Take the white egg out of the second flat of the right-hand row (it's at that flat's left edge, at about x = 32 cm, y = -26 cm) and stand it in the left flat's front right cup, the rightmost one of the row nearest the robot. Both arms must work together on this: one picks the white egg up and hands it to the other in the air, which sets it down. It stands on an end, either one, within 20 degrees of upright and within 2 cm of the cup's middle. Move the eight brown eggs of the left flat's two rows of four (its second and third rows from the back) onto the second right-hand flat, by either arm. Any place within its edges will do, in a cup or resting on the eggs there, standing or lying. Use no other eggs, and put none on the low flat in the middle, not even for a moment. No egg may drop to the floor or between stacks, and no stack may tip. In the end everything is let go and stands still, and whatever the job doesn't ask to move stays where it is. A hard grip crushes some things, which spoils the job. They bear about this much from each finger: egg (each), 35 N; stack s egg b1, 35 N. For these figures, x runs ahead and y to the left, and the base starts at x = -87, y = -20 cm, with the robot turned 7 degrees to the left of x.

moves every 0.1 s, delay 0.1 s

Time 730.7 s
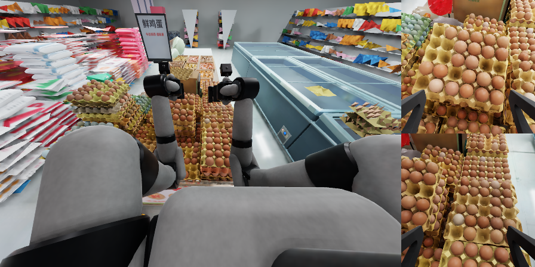C546 R524566383491550586599500511089e540592289 L462567387485550585599500517089e474592291

B519495498
B519494498
B519494498
B519494498
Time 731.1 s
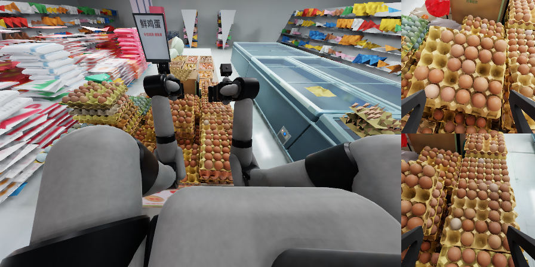C546 R526567382491550586599500510089e543592287 L464567386486550585599500516089e476592290

B518495498
B518495498
B518495498
B519495499
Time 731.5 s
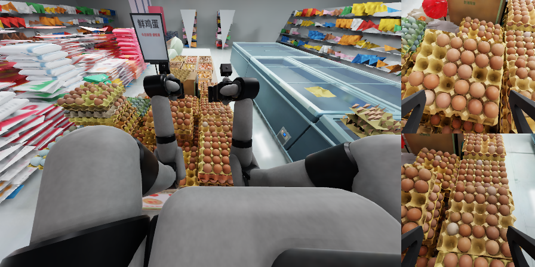C546 R524567382492550586600500509089e539592287 L462567387486550585599500515089e473592290

B514496499
B509497499
hold
hold
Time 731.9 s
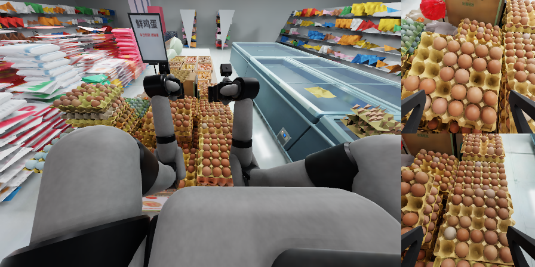C546 R525570380491550586599500511089e542596285 L463571384485550585599500517089e475596287

hold
hold
R497511504498500500460
R493522508495501500460
R491529510493501500474
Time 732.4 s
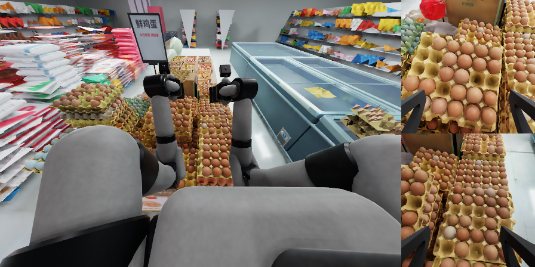C546 R524573380491552585599499511064e541596285 L463571384485550585599500517089e475596287

R491530511493502500494
R494531511493503500500e483498497
R493531511493503500500e481496497
R489530510493501501500
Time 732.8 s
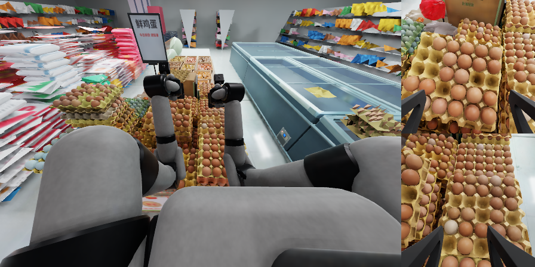C546 R521585385494561579600499509046e537595284 L463571384485550585599500517089e475596287

R488529510492501500500
R492530511492502500500
R491529512493502500500
R492527512494502499500e482488503
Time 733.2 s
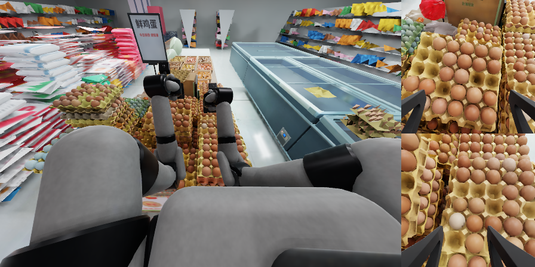C546 R515598389493570571600501509046e532592285 L463571384485550585599500517089e475596287

R492526512494502499500e481486505
R487525511493501501500
R489530510492502500500
R493528511494502499500
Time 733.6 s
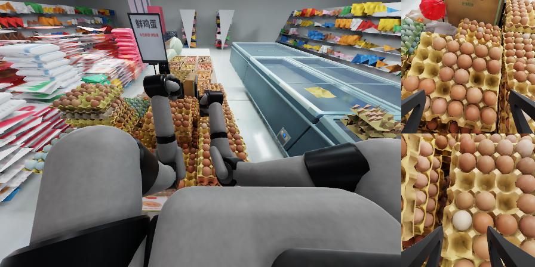C546 R511611393495577563600501506046e526587288 L463571384485550585599500517089e475596287

R491522512496501499500
R494521509497501499500
R497520506
R499517505499501499500
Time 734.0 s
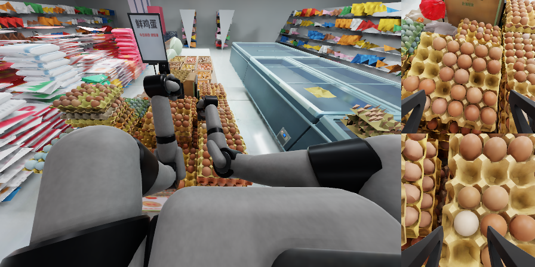C546 R508622396496582558600502505046e524581291 L463571384485550585599500517089e475596287

R501509503
R501505502
R501505503
R501508502
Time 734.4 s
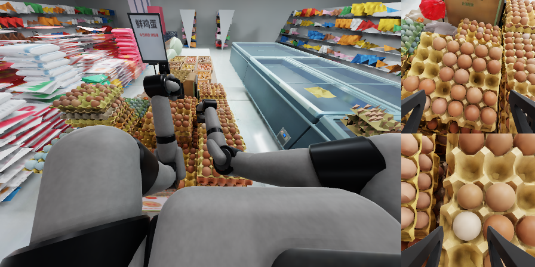C546 R508627397496582557600502505046e524580292 L463571384485550585599500517089e475596287

R503509501
R503506501
R503506502
R503508501
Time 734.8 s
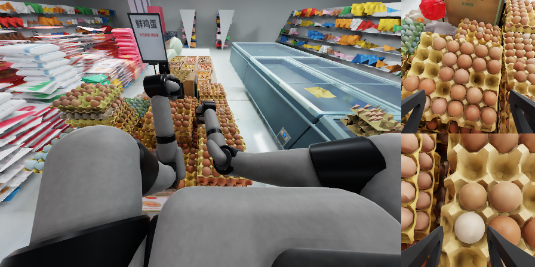C546 R507630397496582557600502505046e525580292 L463571384485550585599500517089e475596287

R503508500
R503503501e506501503
R504503501e506501503
R504501501
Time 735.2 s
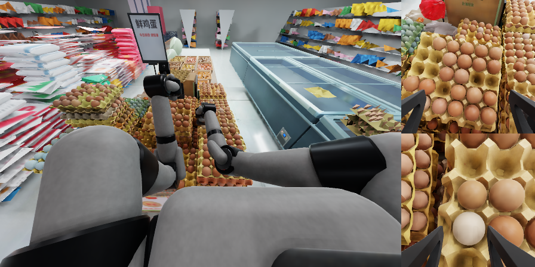C546 R508633397496583556600502504046e525580293 L463571384485550585599500517089e475596287

R501498502
R500498502
R500498502
hold
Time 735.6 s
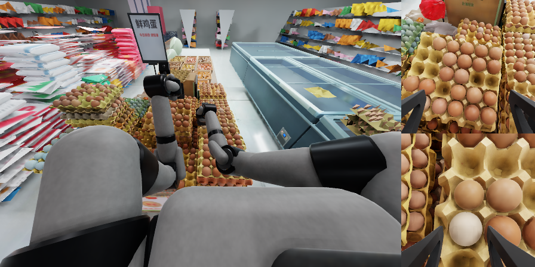C546 R508633397497582557600501504046e526581293 L463571384485550585599500517089e475596287

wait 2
R500503500
R499506501
R499508500
R501507500
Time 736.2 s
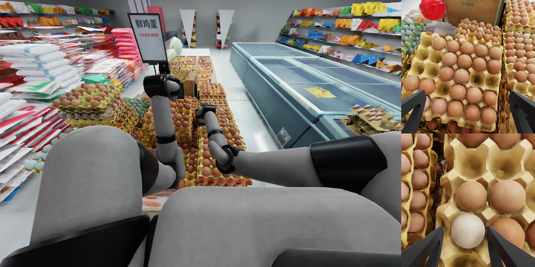C546 R507634398497582557600501505046e526580293 L463571384485550585599500517089e475596287

R502507500
R502508500
R502507500
R502507500
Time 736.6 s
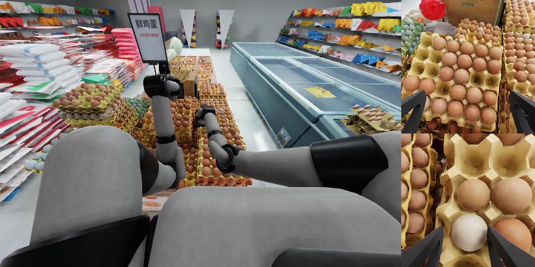C546 R507636398497582557600501504046e527580293 L463571384485550585599500517089e475596287

R502508500
R502509499
R502509498
R502507498499500500495
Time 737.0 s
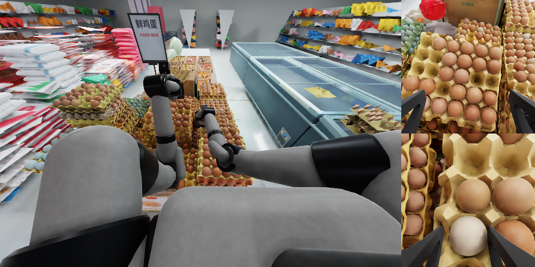C546 R507637398497582558600501504047e527580294 L463571384485550585599500517089e475596287

R501505498499500500495
R501504498499500500492
R500504498499500500492
R500504498499500500492
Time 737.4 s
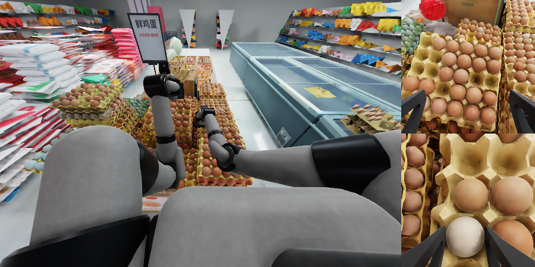C546 R507638398498582558600500504041e527580294 L463571384485550585599500517089e475596287

R500503499499500500495
R501502499499500500495
R500501499500500500506
hold
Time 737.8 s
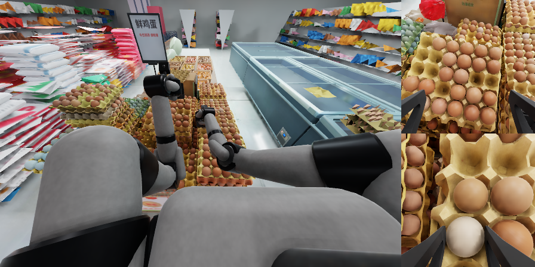C546 R507638398498582557600500504041e527579294 L463571384485550585599500517089e475596287

R501502499
R501502499
hold
hold
hold
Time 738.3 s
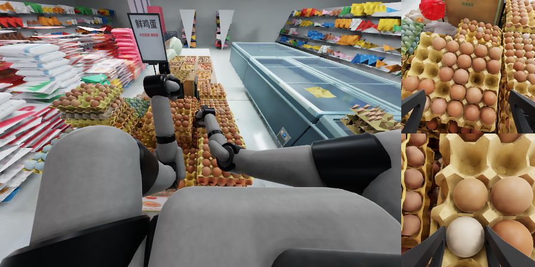C546 R508638398497582558600500504041e527580294 L463571384485550585599500517089e475596287

R501489499 L500501497503503499471
R501476499 L501502493506508499471
R499465499500500502500 L500503491508510499484
R498461499501500503500 L498505491508510499500
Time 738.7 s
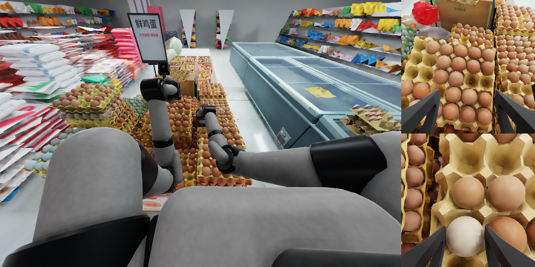C546 R509634397498583556600500504041e527581293 L464570382493546589600498509059e471598284

R495462494502497509500 L500504491508511499500
R492465489502495515500 L500504491508511499500
R497473486501495516500 L501505491508511499500e479511472
R498480484500495517500 L501505490508511499500
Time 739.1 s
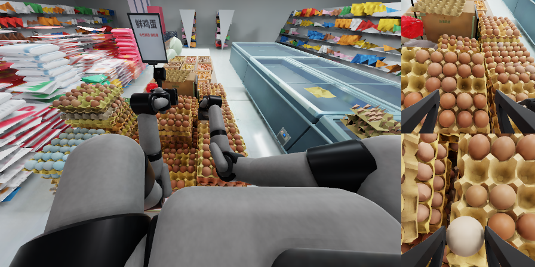C546 R507619394484580557599514509041e527585289 L464571379508535594600495494059e462603274

R496480484501494518500 L500504490508511499500
R495476485502494519500 L499504491508511500500
R495476484502494518500 L500505491508511500500
R496476484501494518500 L502505490507511500500
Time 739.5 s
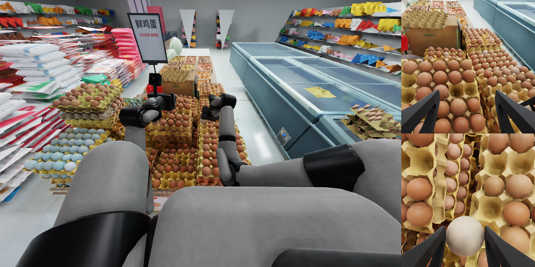C546 R507612387460573555591538516041e530591286 L464572375523522595597495477059e451605262

R496477485501494518500 L501505490507511500500
R497476486502495519500 L502504491508511499500
R496478485502495519500 L502505491508512498500
R499481486501495516500 L501506491507511498500e486496478
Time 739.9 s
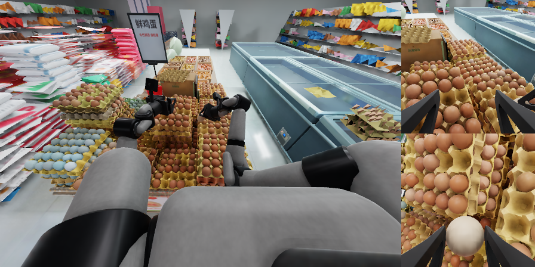C546 R504603380436557552575561525041e534595283 L465572372539510592592498461059e445605252

R496481487501495516500 L499505491507511499500e485495480
R494478488501495517500 L501505491508512499500
R493479488501495518500 L500505491508511499500
R493481488502495517500 L501505491507511499500
